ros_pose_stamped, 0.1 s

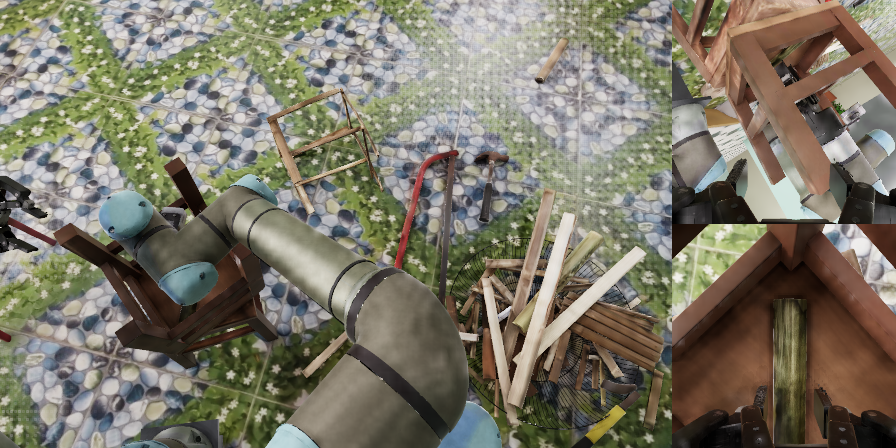R 369 219 298, 0 -1 -100, -19 -98 1, 41. L 438 462 448, -50 -84 -21, 66 -53 53, 68. Camera 62 -62 1187, 40 -5 -91, -12 -99 0
right_pose: {position: {x: 0.3689, y: 0.2191, z: 0.2979}, orientation: {x: 0.996, y: -0.093, z: 0.000, w: 0.003}}
right_gripper: {position: 0.0412}
left_pose: {position: {x: 0.4377, y: 0.4623, z: 0.4482}, orientation: {x: 0.757, y: 0.177, z: -0.437, w: 0.453}}
left_gripper: {position: 0.0683}

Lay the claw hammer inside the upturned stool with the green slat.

right_pose: {position: {x: 0.3690, y: 0.2192, z: 0.3088}, orientation: {x: 0.996, y: -0.093, z: 0.001, w: 0.003}}
right_gripper: {position: 0.0415}
left_pose: {position: {x: 0.4376, y: 0.4624, z: 0.4484}, orientation: {x: 0.757, y: 0.177, z: -0.437, w: 0.453}}
left_gripper: {position: 0.0682}
